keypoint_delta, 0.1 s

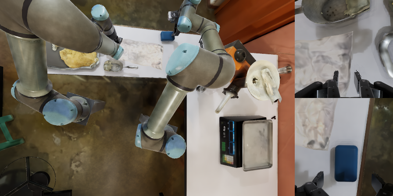R 353 912 521, -1 100 0, -9 0 100, 87. L -55 977 412, 20 98 -6, -93 21 29, 32. Camera 1051, 18 98 2, 98 -18 0

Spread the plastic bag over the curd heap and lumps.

R500500500500500496499500505 L507517498484500505492504500
